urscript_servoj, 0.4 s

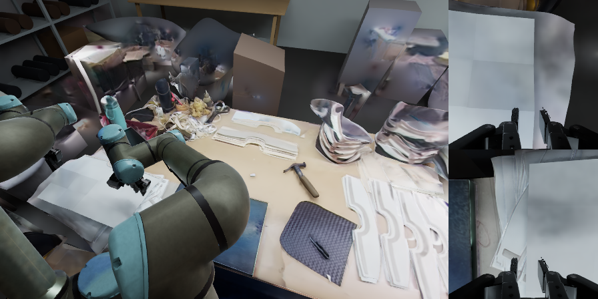R joints 141 -60 85 -114 -91 56, 313 360 103, 0 -1 -100, 6 100 -1, 28. L joints 137 -67 91 -115 -91 48, 326 785 123, 0 -1 -100, -1 100 -1, 28. Camera -68 -112 866, 66 20 -72, 29 -96 0
servoj([2.4662, -1.0498, 1.4755, -1.9937, -1.5847, 0.9710]) # right
rq_move(174) # right
servoj([2.3986, -1.1624, 1.5935, -1.9987, -1.5883, 0.8315]) # left
rq_move(175) # left

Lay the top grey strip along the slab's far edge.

servoj([2.3251, -1.1383, 1.5499, -1.9861, -1.5888, 0.8136]) # right
servoj([2.2411, -1.3129, 1.7140, -1.9739, -1.5902, 0.6742]) # left
rq_move(174) # left
